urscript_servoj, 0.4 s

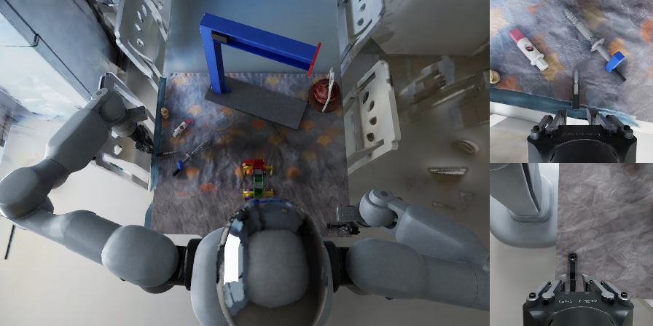R joints 15 -7 -94 141 -5 -40 -51, 148 -295 69, 0 8 -100, 100 3 0, 27. L joints -5 -19 65 -84 -18 24 69, 423 395 62, -6 -20 -98, -97 -22 11, 33. Camera -8 28 1217, 31 1 -95, 2 -100 -1
servoj([0.2542, -0.1250, -1.6393, 2.4604, -0.0944, -0.6900, -0.8971]) # right
rq_move(188) # right
servoj([-0.0921, -0.3242, 1.1282, -1.4657, -0.3080, 0.4172, 1.2027]) # left
rq_move(173) # left

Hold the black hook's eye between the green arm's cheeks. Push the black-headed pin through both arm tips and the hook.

servoj([0.2264, -0.0600, -1.6957, 2.4174, -0.0628, -0.7042, -0.7874]) # right
rq_move(190) # right
servoj([-0.0499, -0.3497, 1.1418, -1.4393, -0.3256, 0.3897, 1.1534]) # left
rq_move(176) # left
